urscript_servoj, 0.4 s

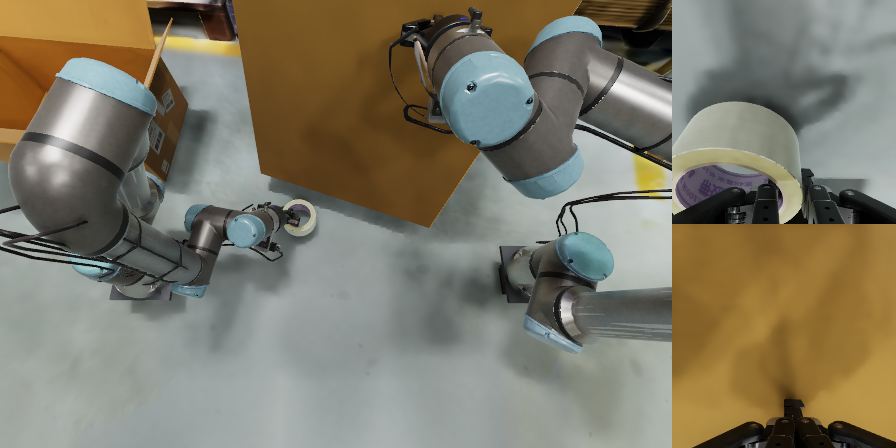R joints 154 -100 95 -118 -145 50, 284 -141 665, 88 -6 -48, 6 100 -1, 0. L joints -12 -66 151 -180 -58 -81, 203 166 61, 51 -18 -84, 33 94 0, 20. Camera -196 19 1079, 33 -1 -94, 1 -100 1
servoj([2.6937, -1.7507, 1.6518, -2.0672, -2.5243, 0.8700]) # right
rq_move(255) # right
servoj([-0.2010, -1.1547, 2.6383, -3.1400, -1.0154, -1.4100]) # left
rq_move(197) # left

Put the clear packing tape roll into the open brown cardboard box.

servoj([2.7212, -1.7504, 1.6533, -2.0397, -2.5486, 0.9163]) # right
servoj([-0.2583, -1.3248, 2.6970, -2.9966, -1.0268, -1.4782]) # left
rq_move(255) # left
